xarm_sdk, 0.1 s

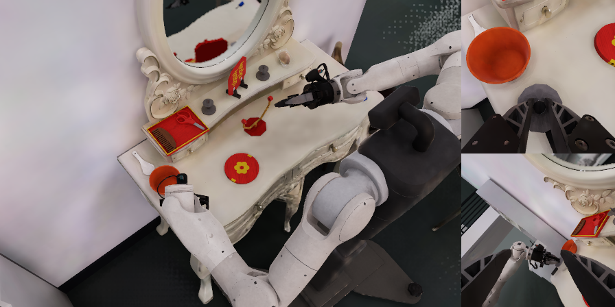R 358 6 410, 32 94 9, 59 -12 -80, 74. L 383 391 195, 37 -27 -89, -58 -82 0, 17. Camera -124 614 1357, 41 -33 -85, -63 -77 0
right.set_servo_cartesian([358.4, 5.8, 410.2, -83.4, -36.5, -22.9])
right.set_gripper_position(764)
left.set_servo_cartesian([383.1, 390.9, 195.0, 179.9, -27.3, -35.2])
left.set_gripper_position(174)

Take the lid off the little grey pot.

right.set_servo_cartesian([358.5, 5.8, 410.3, -83.4, -36.5, -22.9])
right.set_gripper_position(772)
left.set_servo_cartesian([382.7, 390.6, 204.3, 179.8, -27.3, -35.2])
left.set_gripper_position(0)
